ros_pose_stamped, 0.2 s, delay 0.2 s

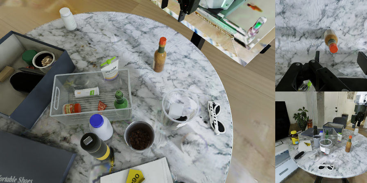R 365 71 268, 0 0 -100, 7 100 0, 70. Camera 743 343 630, -30 -34 -89, -75 66 0
pose: {position: {x: 0.3654, y: 0.0712, z: 0.2681}, orientation: {x: -0.034, y: -0.999, z: 0.002, w: 0.002}}
gripper: {position: 0.0703}

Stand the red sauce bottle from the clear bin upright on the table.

pose: {position: {x: 0.3626, y: 0.0728, z: 0.2696}, orientation: {x: -0.032, y: -0.999, z: 0.002, w: 0.001}}
gripper: {position: 0.0698}
